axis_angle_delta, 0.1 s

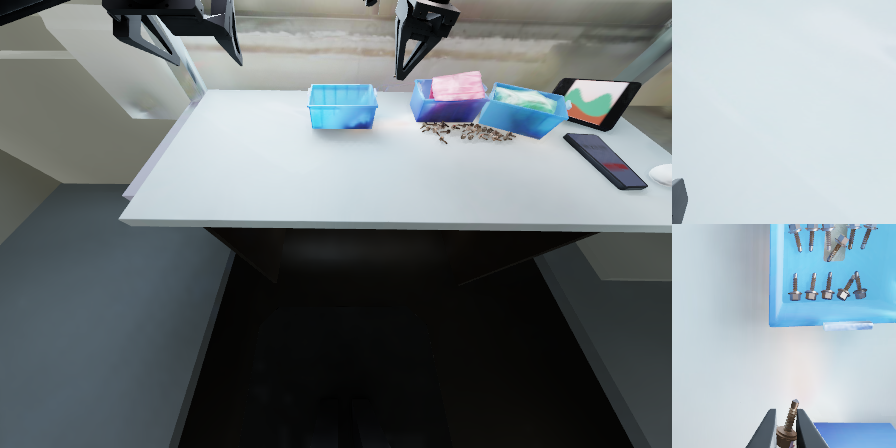R 639 -100 112, -1 16 -99, 100 1 -1, 9. L 596 228 150, 47 1 -88, 0 -100 -1, 99. Base. Camera 218 24 273, 50 0 -87, 0 -100 0

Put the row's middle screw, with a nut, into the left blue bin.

right position: 1.1 2.2 -0.5; rotation: 0.07 -0.08 -0.99 4.3; gripper: 0.0
left position: 0.0 0.0 0.0; rotation: 0.01 -0.53 -0.85 0.1
base: 0.0 0.0 0.0
